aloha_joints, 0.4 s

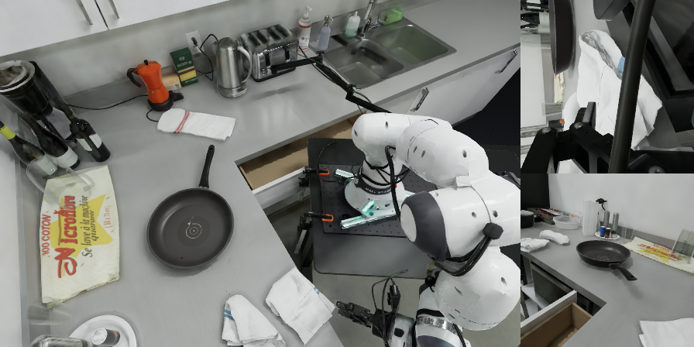R joints 86 54 14 -116 -64 95 82, 122 377 245, 87 -35 -35, -34 9 -93, 85. Camera 359 527 1218, 3 -56 -83, -100 -5 0
[1.497, 0.938, 0.250, -2.032, -1.119, 1.654, 1.440, 1.00]

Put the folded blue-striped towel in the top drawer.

[1.508, 0.976, 0.243, -1.962, -1.110, 1.620, 1.455, 1.00]
